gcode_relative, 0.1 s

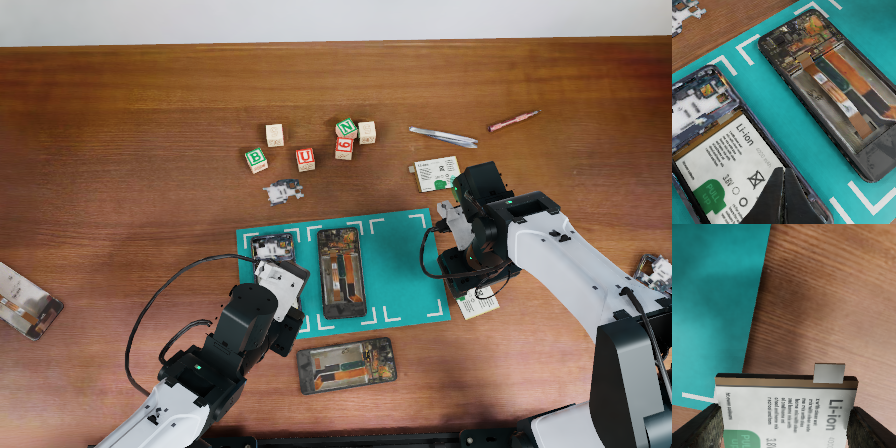R 259 -184 57, -1 0 -100, 32 -95 -1, 60. L 235 101 69, 62 -37 -69, -51 -86 0, 0. Camera 37 46 907, 35 -3 -94, -3 -100 1

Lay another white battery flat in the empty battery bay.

T1 G91 G1 X2.2 Y14.4 Z1.4 A0.0 B-0.2 C-1.0 S52.9
T2 G91 G1 X-5.4 Y-13.0 Z0.8 A-0.3 B-0.2 C-2.7 S0.0
